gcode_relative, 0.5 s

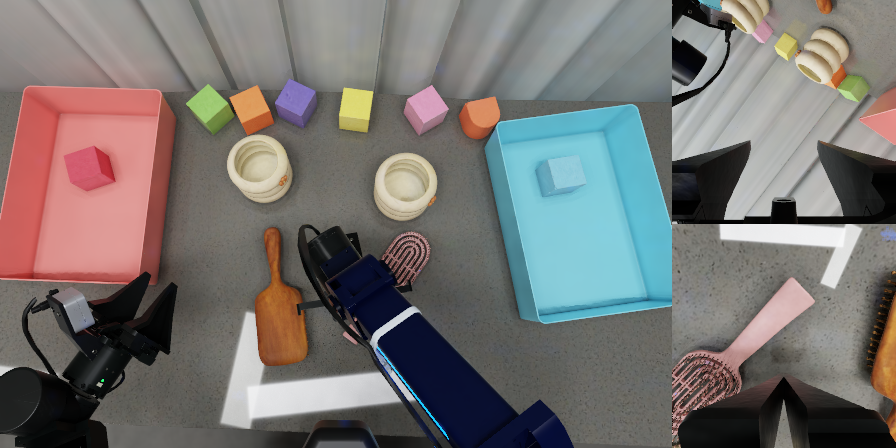R 343 -10 71, 1 1 -100, -18 98 1, 0. L 350 253 230, 86 -46 -21, 25 75 -61, 69. Camera 308 6 855, 20 2 -98, 2 -100 -2

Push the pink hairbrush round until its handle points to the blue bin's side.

T1 G91 G1 X-5.3 Y9.5 Z-2.9 A0.2 B1.1 C-0.3 S0.0
T2 G91 G1 X0.0 Y0.0 Z0.0 A0.0 B0.0 C0.0 S67.8
